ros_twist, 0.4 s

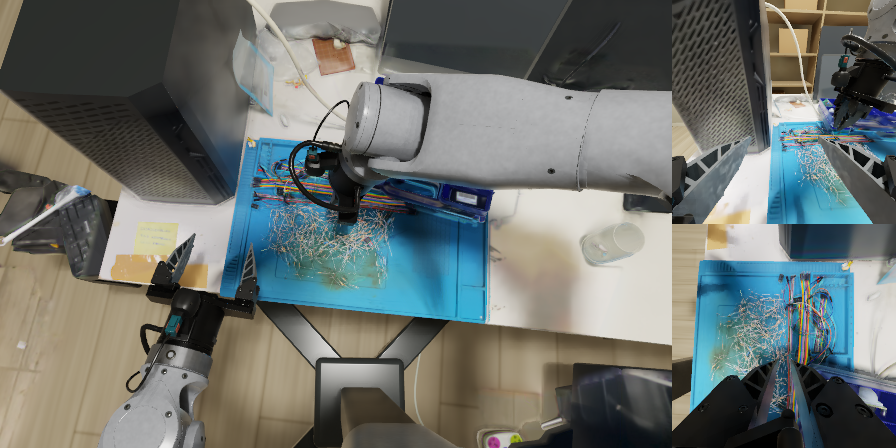R 401 87 74, 2 24 -97, 100 -8 0, 14. L 298 250 135, 95 -14 -27, -14 -99 1, 83. Camera 167 90 743, 27 -1 -96, 2 -100 1

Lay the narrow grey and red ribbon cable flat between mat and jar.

right_twist: {linear: {x: 0.024, y: 0.039, z: -0.109}, angular: {x: -0.04, y: -0.01, z: 0.00}}
right_gripper: {position: 0.014}
left_twist: {linear: {x: 0.000, y: 0.000, z: 0.000}, angular: {x: 0.00, y: 0.00, z: 0.00}}
left_gripper: {position: 0.083}
